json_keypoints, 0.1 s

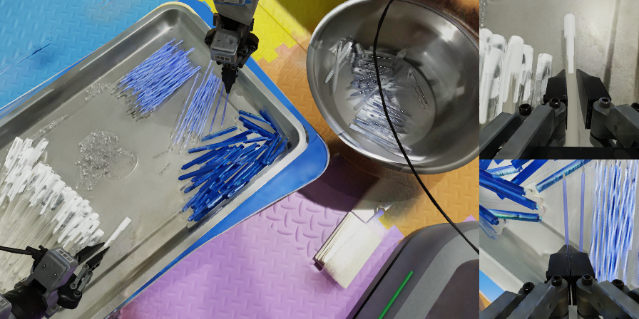R 540 -116 23, -25 43 -87, 87 49 0, 2. L 519 253 24, 2 -67 -74, -100 -3 0, 10. Camera 324 125 734, 15 -20 -97, -78 -63 1
{"right": {"points": [569.1, -167.9, 127.4, 530.0, -121.6, 23.3, 549.0, -110.8, 23.3]}, "left": {"points": [516.3, 333.2, 112.9, 503.6, 252.5, 23.7, 534.0, 253.5, 23.7]}}

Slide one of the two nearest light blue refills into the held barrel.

{"right": {"points": [565.6, -147.1, 163.7, 531.6, -97.1, 59.6, 549.8, -88.9, 59.5]}, "left": {"points": [520.0, 327.4, 139.5, 513.2, 246.6, 50.4, 533.2, 247.3, 50.5]}}
